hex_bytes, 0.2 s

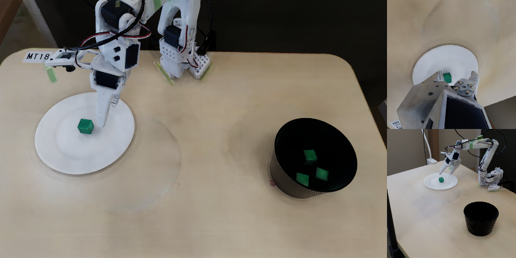R -125 374 278, -19 95 -23, -14 -26 -95, 49. Camera 451, 3 84 54, 100 -4 0

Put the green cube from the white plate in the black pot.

72481883590F848816947
